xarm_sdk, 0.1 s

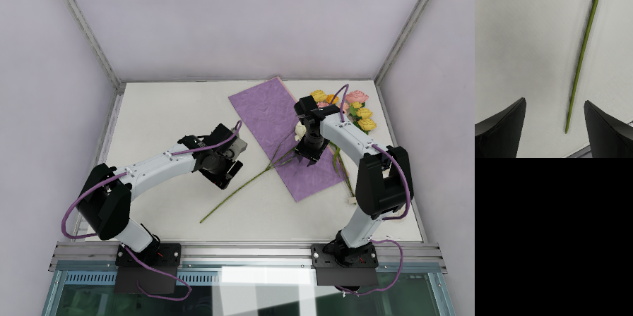R 299 -205 94, 16 -13 -98, 57 82 -2, 25. L 226 85 98, 25 -25 -94, -65 -76 3, 58. Camera -172 7 950, 49 2 -87, 1 -100 -2
right.set_servo_cartesian([299.1, -205.4, 93.7, -179.1, 12.1, 145.4])
right.set_gripper_position(249)
left.set_servo_cartesian([225.6, 85.4, 98.5, 178.1, -20.6, -40.1])
left.set_gripper_position(570)

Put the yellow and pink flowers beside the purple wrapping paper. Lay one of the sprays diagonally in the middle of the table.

right.set_servo_cartesian([303.1, -242.2, 88.6, -180.0, 10.6, 152.5])
right.set_gripper_position(258)
left.set_servo_cartesian([208.5, 74.5, 98.0, 179.6, -13.2, -44.6])
left.set_gripper_position(509)
